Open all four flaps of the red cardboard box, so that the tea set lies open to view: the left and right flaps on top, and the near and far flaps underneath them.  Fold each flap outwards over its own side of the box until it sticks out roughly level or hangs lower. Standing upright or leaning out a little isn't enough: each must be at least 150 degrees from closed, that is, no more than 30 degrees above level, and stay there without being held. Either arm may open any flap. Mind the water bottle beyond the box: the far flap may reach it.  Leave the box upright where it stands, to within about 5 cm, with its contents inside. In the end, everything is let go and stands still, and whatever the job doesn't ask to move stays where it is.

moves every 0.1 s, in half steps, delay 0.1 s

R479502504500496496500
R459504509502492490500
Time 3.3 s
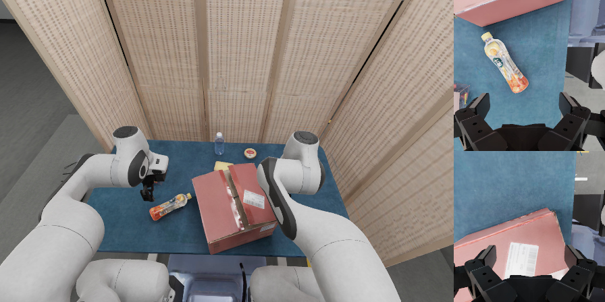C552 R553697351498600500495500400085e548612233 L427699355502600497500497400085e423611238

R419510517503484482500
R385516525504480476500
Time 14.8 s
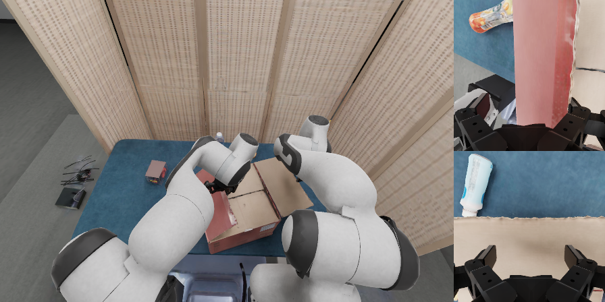C552 R577710384499600500531500405085e552604276 L483703349464592484588539528085e451610258

R481498498 L380452444514504482500
R461496494 L380466440515504480500
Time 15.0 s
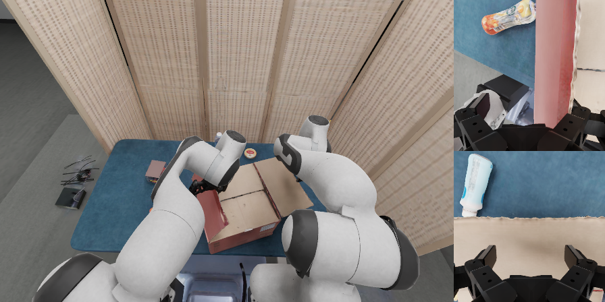C552 R577710384499600500531500405085e552604276 L474699347465593485588538529085e450612249

R425496487503502499500 L382488441514506478500
R393494480504502500500 L384506441512506477500
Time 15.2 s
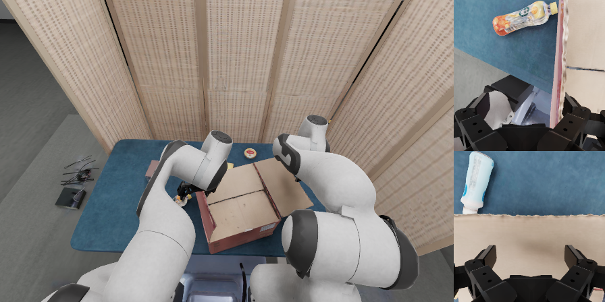C552 R575711385499600500532500405085e552604276 L464696344467593487588536530085e449615240

R371494471506504501500 L392532443513506475500
R364490461508504501500 L398550448514506473500
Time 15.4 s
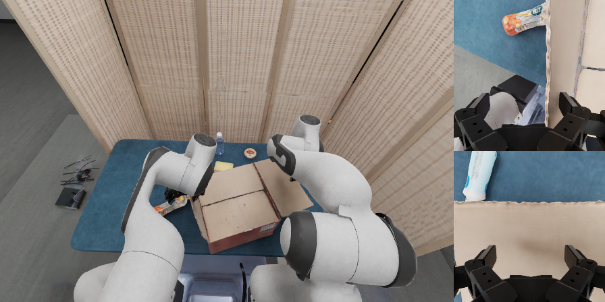C552 R568711386499600500532500405085e551604276 L453696340469594487589534530085e448618233

R367486454509504499500 L410574457515508474500
R373486450509504499500 L418590463516508472500
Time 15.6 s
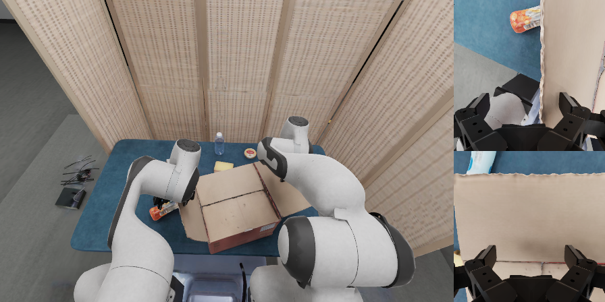C552 R557712385498600501532502405085e550604274 L444700336471595487590531531085e447622227

R378490450511504500500 L437606469516508472500
R379496453511504500500 L452616475518508473500
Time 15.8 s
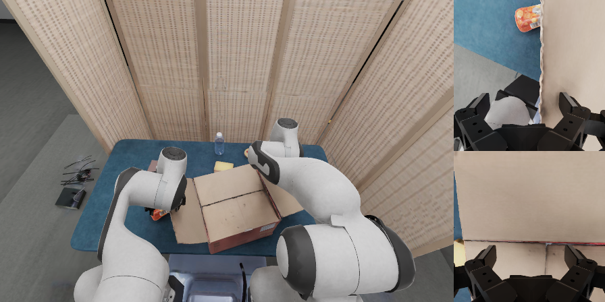C552 R547712383498600502532503405085e549604271 L436707333474596487591528531085e446624223

R381504453509504499500 L474606485517508475500
R383510454509504499500 L491590492516508478500
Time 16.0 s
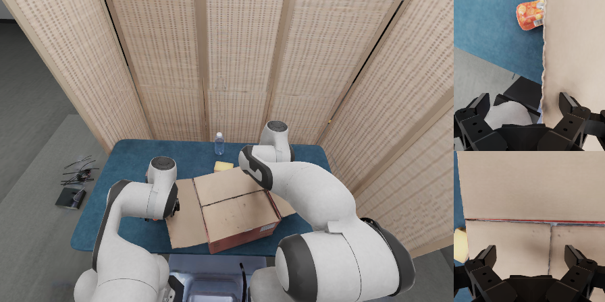C552 R537712381497600504532505406085e548604269 L431715331478597488592525532085e446626222

R384518455509504499500 L515526506517508475500
R388526456509504499500 L523468523519506476500e586580463
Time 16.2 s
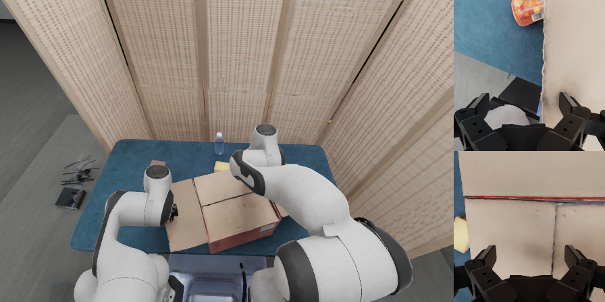C552 R527714379497600506533507406085e547604268 L431723329483598488593520531085e447627221

R403534458509504499500 L525420539524504475500e566574463
R416542462507506499500 L535398539523504473500
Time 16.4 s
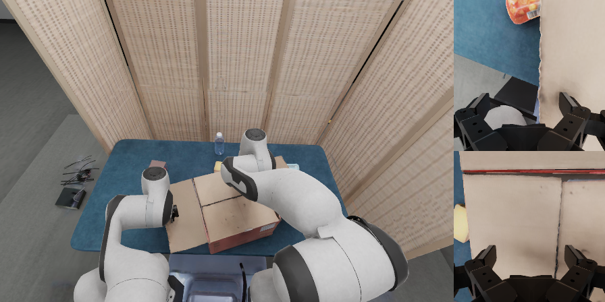C552 R518716377496600508533509406085e546604267 L431723330486599490594516531085e452629221

R439548470504506500500 L539404536522506475500
R453552478504504500500 L540418528519506476500
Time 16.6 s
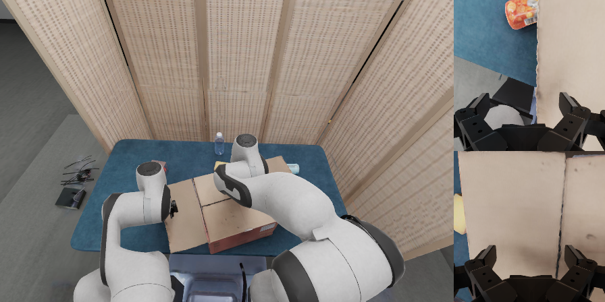C552 R511718375496599510532510406085e545604267 L432716332489599492594513532085e456632220

R471550486 L535446519516508478500
R481546490 L527466514512508481500
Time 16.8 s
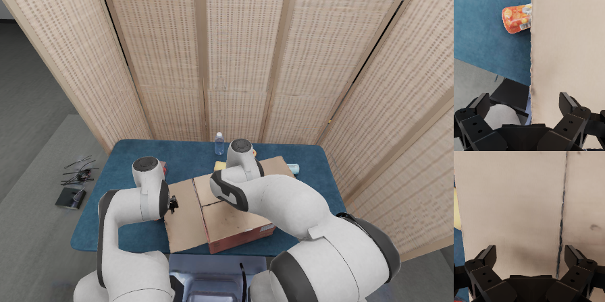C552 R507722373496599511532512406085e544604268 L433711334492600495594509533085e457634219

R490532493 L522480509512508483500
R494518493 L520484509511506485500e513524486
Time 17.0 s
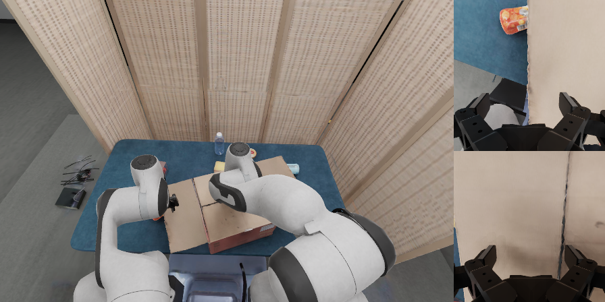C552 R506725373496599511532512406085e544604270 L434710334493600495594508533085e456634219

R496508494 L518486508511506485500e513524486
R498504495 L518486508510506487500
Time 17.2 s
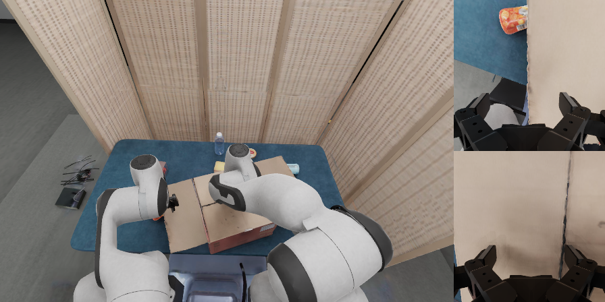C552 R506726373495599511532512406085e543604271 L434710334494600495594507533085e456633219

R498502495 L518486508510506487500
R498502495 L520484509512506488500
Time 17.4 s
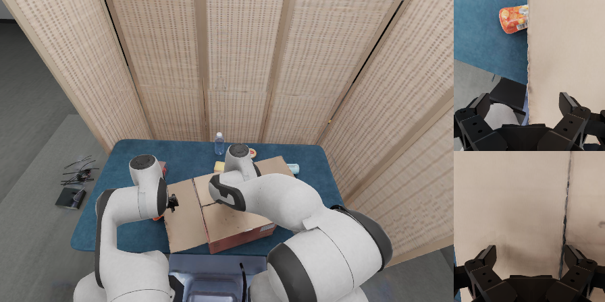C552 R506726373495599511532512406085e543604271 L434710334494600495594507533085e457633219

R498502495 L522484509512508488500
R498502495 L522484509512508488500
R498502495 L522484509512508488500
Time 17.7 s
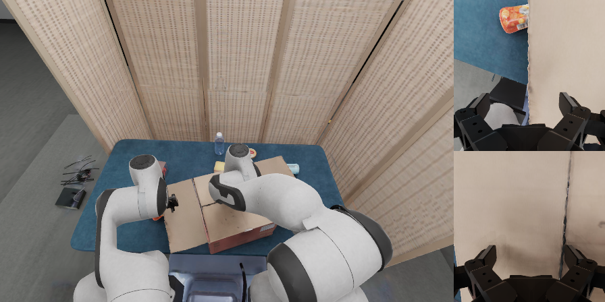C552 R506726373495599511532512406085e543604271 L434710334494600495594507533085e457633219

R498502495 L522484509512506488500
R502502496 L522484509512506488500
